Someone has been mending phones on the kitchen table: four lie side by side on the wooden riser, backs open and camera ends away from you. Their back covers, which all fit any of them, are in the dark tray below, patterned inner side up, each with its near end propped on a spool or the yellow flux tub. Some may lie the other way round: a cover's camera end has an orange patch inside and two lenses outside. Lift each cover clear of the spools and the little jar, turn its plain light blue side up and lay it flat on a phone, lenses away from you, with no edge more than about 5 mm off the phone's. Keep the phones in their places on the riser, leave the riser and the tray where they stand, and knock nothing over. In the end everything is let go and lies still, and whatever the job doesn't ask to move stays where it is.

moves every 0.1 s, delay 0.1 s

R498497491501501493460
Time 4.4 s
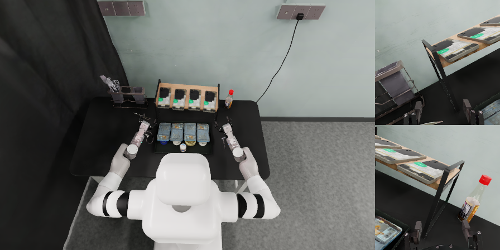C557 R562789442473510596590468528070e599763304 L448788447530510595589532468070e405762310

R495493482502502485460
R489493475502502482463
R486494473501501482483
R484495471501501482493
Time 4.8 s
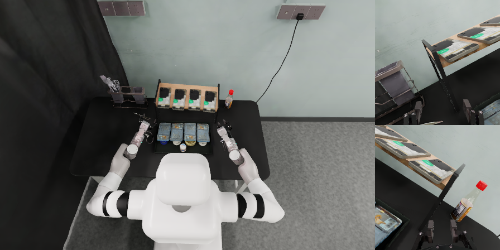C557 R560787436479513597583449525027e602761300 L448788447530510595589532468070e405762310

R483495471501501481500
R480498471500500481500
R479498472500500482500
R478500472500501482500
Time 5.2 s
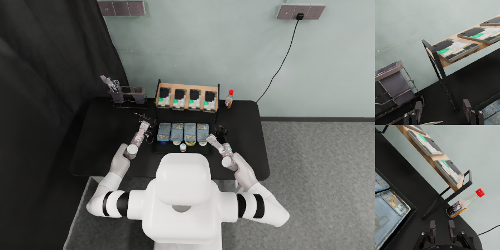C557 R554785425486518597566428523023e605759295 L448788447530510595589532468070e405762310

R477501472499500482500
R475503472499499482500
R475503473499499482500
R474506475498499482500
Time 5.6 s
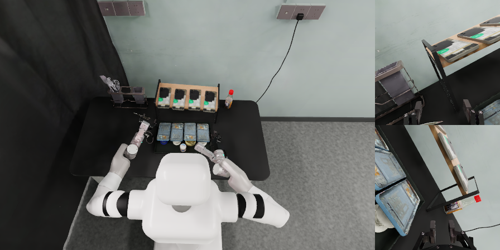C557 R546786415493523597544413523023e605759295 L448788447530510595589532468070e405762310

R474507478498499483500
R482504487499499490500
R484506490499499491500
R487508491499500489500
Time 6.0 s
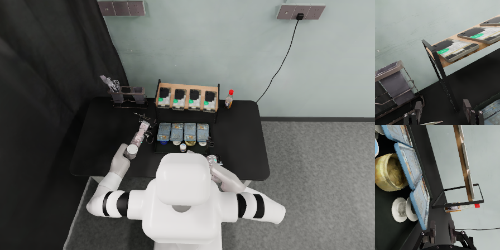C557 R538789407499527596523406526023e603761300 L448788447530510595589532468070e405762310

R484510490498499490500
R490506494499499493500
R493506498499499495500e493505499
R496508500499499495500e492506496
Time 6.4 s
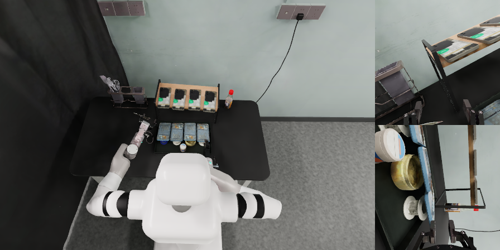C557 R534792405501528596512405528023e601762303 L448788447530510595589532468070e405762310

R497510499498500496500
R497509499499500496500
R496507500499500496500
R497508500499500496500
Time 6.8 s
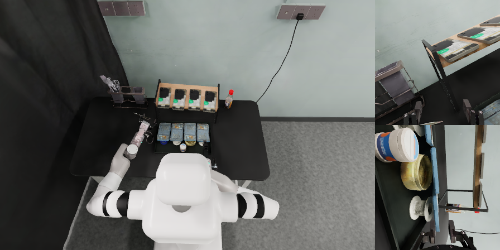C557 R533795405503530595506405530023e599763303 L448788447530510595589532468070e405762310

R496506500500499496500e492506494
R497504500e493506491
R500504499
hold
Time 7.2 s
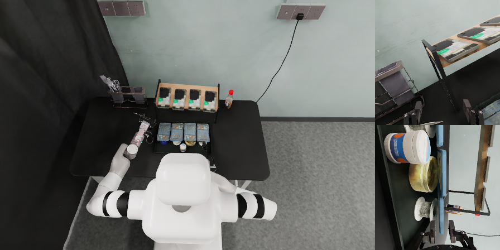C557 R532797405503531595502405530023e597765303 L448788447530510595589532468070e405762310

hold
hold
R500502505
R500503509
R500502508
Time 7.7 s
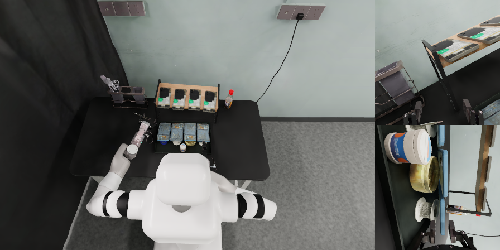C557 R532798406503531595502405531023e596765302 L448788447530510595589532468070e405762310

R500500508501500500493e493505493
R500500508501500500493e491506490
R502504507499501500495
R501503505
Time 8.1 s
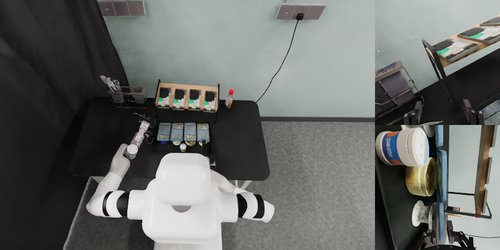C557 R532799409503531595502405531016e593767301 L448788447530510595589532468070e405762310

R500501506
R500500507e492505493
R500500505e492505490
R501502500
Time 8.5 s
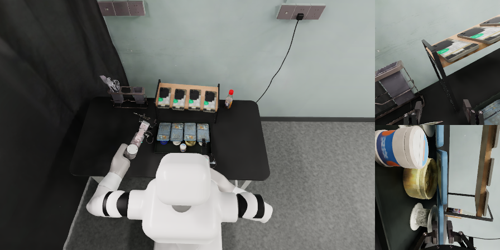C557 R532798411503530595501405530016e592768301 L448788447530510595589532468070e405762310

R501501499500500500484
R500500500500500500484
R500500500500500500493
hold
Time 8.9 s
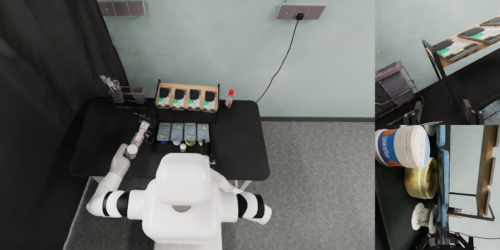C557 R532799411503531595501405531005e591768299 L448788447530510595589532468070e405762310

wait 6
R501488497503499502497
R501477493505499503497
R502466488508498508497
R502460485510497513497e509496467
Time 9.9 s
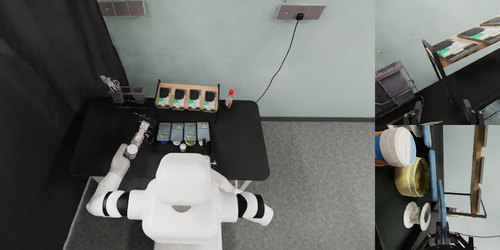C557 R532792409501525597505403525005e593768296 L448788447530510595589532468070e405762310

R505460486509495516497e512493465
R506463487507494516497
R507462491507493516497
R505463493506491516497
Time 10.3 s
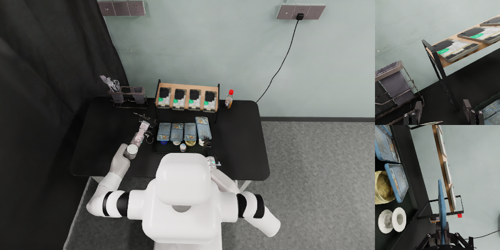C557 R532774404487510599528405513005e598764285 L448788447530510595589532468070e405762310

R507464497505490515497
R507464500504490514497
R506478501496495530497
R503492500488499547497
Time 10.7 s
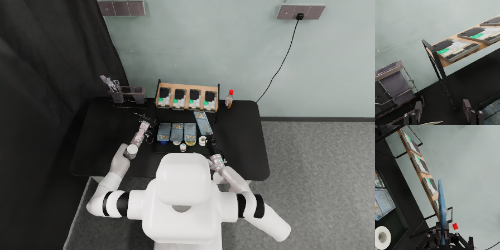C557 R534762404473501596554417516005e601760279 L448788447530510595589532468070e405762310

R502500499484501554497
R503501500484502553497
R503501500483501553497
R503500500483501554497
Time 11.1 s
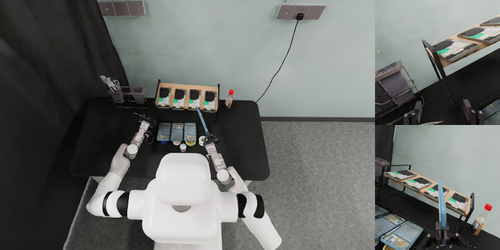C557 R534762403473501596593475526005e592764271 L448788447530510595589532468070e405762310

R503499500484501553497
R502499500484501553497
R503499500484501553497
R503499500484501553497e468503489
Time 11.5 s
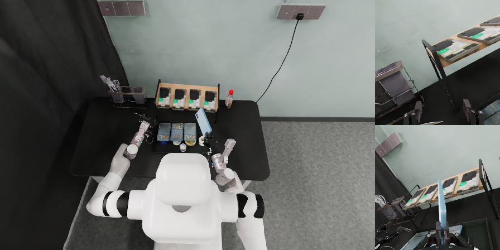C557 R534762403472501596580555523005e577768265 L448788447530510595589532468070e405762310

R504499512490506537497e473507504
R505499525495510520497
R502499531497511516497
R502500532497511516497
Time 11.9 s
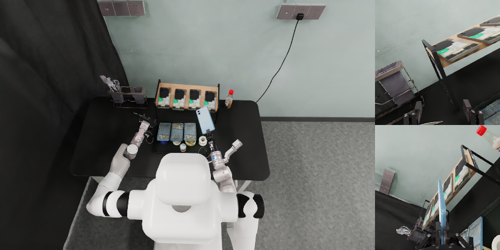C557 R536762409482500598547588508005e565771267 L448788447530510595589532468070e405762310

R501502532498511517497e488511533
R501502533499511517497e495509536
R499505534499509514497
R500506536500510515497
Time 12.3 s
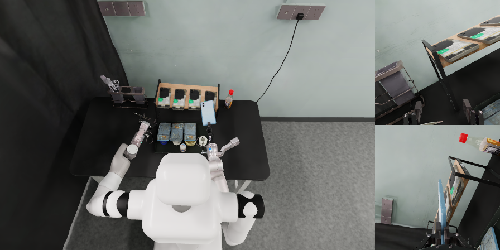C557 R538764424499500600523597500005e557775281 L448788447530510595589532468070e405762310

R501508535500510514497
R501508531500508511497e499502535
R501506525501506508497e511502532
R499503520501503504497
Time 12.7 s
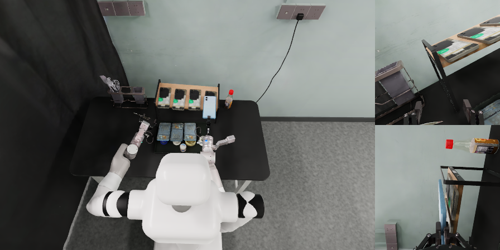C557 R539767435511501599507600499005e551776292 L448788447530510595589532468070e405762310

R498503516501502503497
R500503513e510500518
R501503510500501502497e517500517
R500501509
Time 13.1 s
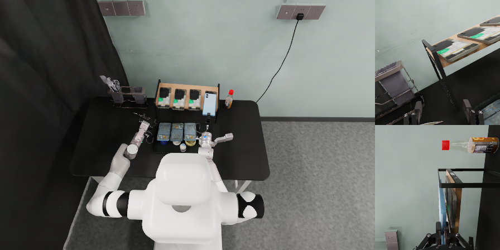C557 R540769441514500599502600499005e554776301 L448788447530510595589532468070e405762310

R499501508
R500502507500501501497e513498514
R500502507e516498515
R498500507
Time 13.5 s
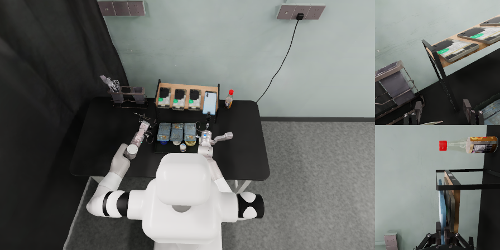C557 R540770444515501599500600499005e558775305 L448788447530510595589532468070e405762310

R499500504
hold
hold
hold
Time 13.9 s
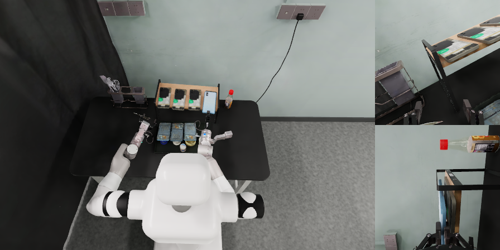C557 R540770445514501599501600499005e560775307 L448788447530510595589532468070e405762310

R501502501
R502505502
R503505502
R503505502e513498508
R502505502e515497510
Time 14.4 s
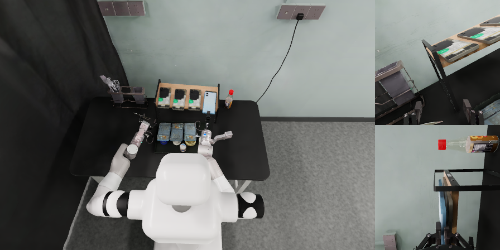C557 R540772446515501599500600499005e560775307 L448788447530510595589532468070e405762310

R500504502
R499503501
R500502501
Re504499503
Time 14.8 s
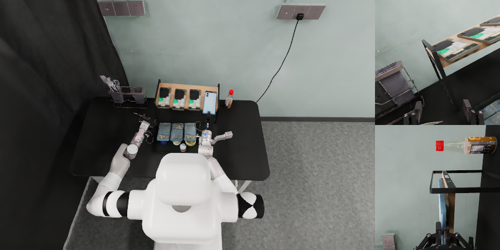C557 R541773446515500599501600499005e564774309 L448788447530510595589532468070e405762310

Re504499503
hold
hold
hold
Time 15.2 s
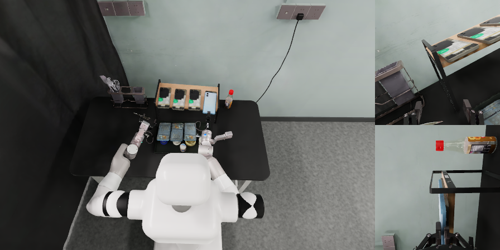C557 R541773447514500599501600500005e565774310 L448788447530510595589532468070e405762310

hold
R500500499500501501514
R500501499500501501509
R499501498500500500516
R500501496499500500509e509499501
R499499491499500500507e512499498
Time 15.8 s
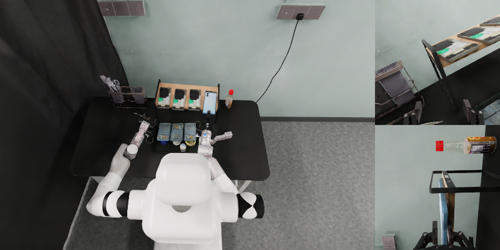C557 R540774446515501599500600499018e565774310 L448788447530510595589532468070e405762310

R498496487
R497496488
R499498491
R500495496
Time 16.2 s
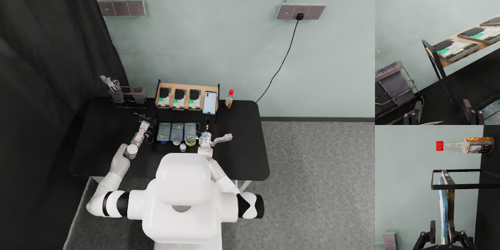C557 R540772442515501599500600499022e568774308 L448788447530510595589532468070e405762310

R500494499
R500495504
R501496508e505497511
R501498507e506497510
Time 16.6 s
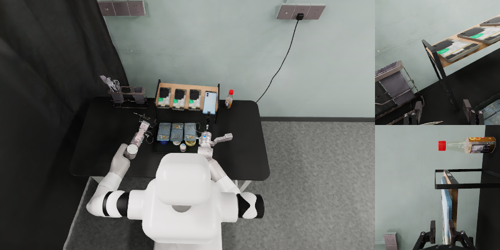C557 R540771442515501599500600499022e568774308 L448788447530510595589532468070e405762310

R501497506
R501499507
R501499508
R501499505
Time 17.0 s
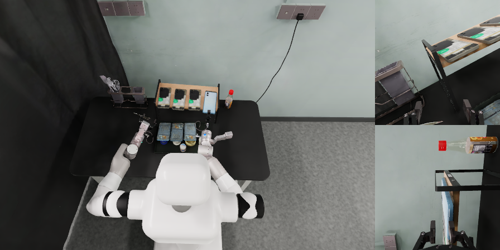C557 R540771445515501599500600499022e570773312 L448788447530510595589532468070e405762310

R501498505
R501499507
R501498505
R501498502
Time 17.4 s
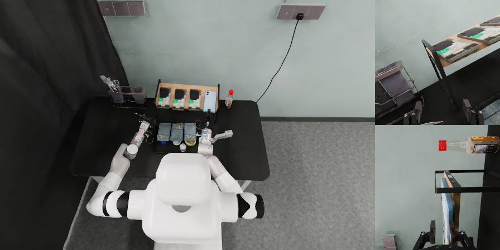C557 R540771447515501599500600499022e569773313 L448788447530510595589532468070e405762310

hold
hold
R500499494 L502495491501499507460
R499499488 L504490482501498515460
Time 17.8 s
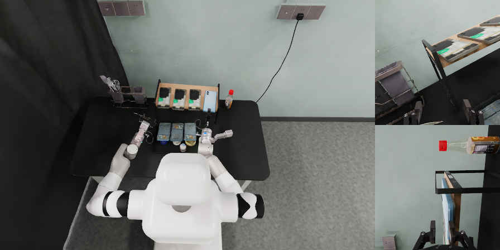C557 R540770447515501599500600499022e570773313 L448787446529510595589534469065e404762309

R499499482500496493500 L509489474501499518463
R499497480499492487500 L512490472501500519482
R502495482499491484500 L514493471500500519493
R502495483500490483500 L515494470500500519500
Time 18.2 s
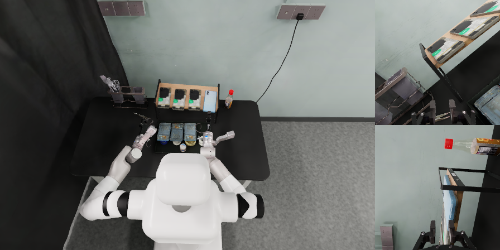C557 R540769441508500600512599499022e577772309 L450783437523515596578557472023e399759304

R504497484500490483500 L516495470500500519500
R505498485500490483500 L517497470499500519500
R505497487501490483500 L519499471499501519500
R507498487502490483500 L520501471499501519500
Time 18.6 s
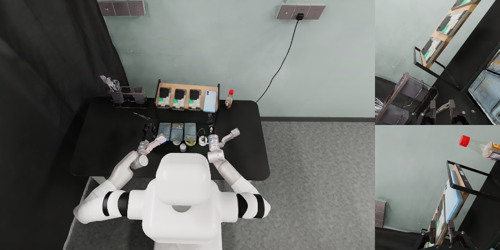C557 R542767435494500600535594502022e592767305 L455781426517520596559577474022e395756301

R508499488502490483500 L520504472498501519500
R508499488503490483500 L521506472498501518500
R508499489504490483500 L520508475498502518500
R508501489504490483500 L521511477497502519500
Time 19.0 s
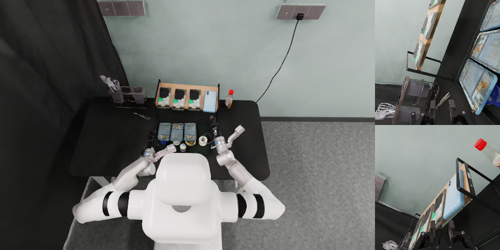C557 R544765431480500598556582512022e604759303 L461783415511525596535590472022e394755301

R509500489504491484500 L520517481497502519500
R509500489505491484500 L520521483497502518500
R509501490506490484500 L514528491497502516500
R510502491506490484500 L510531499498502514500
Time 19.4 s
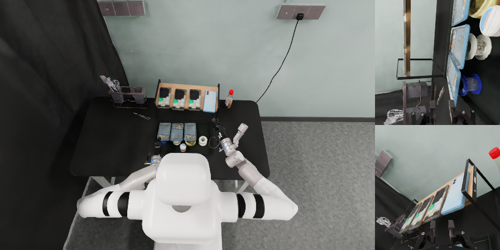C557 R547764427466499594570566526022e614750300 L468791407505531595509595469022e396756306

R507503494503495490500 L504519502499501508500e510508501
R507502494503495491500 L502506501e506506493
R507501492506492488500 L499502499
R512502492508491485500 L500502499
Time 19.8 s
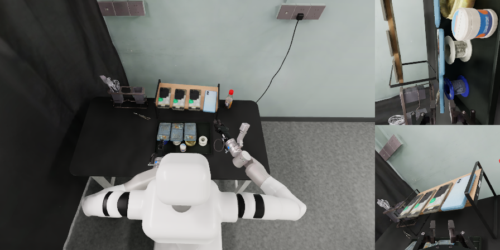C557 R550764424457499590577552538022e619744299 L469797407503532595499595468022e400759308

R513502493508491485500
R513501493509491485500 Le504504491
R513501493509491485500 Le505505489
R512501494508492487500 L499503499
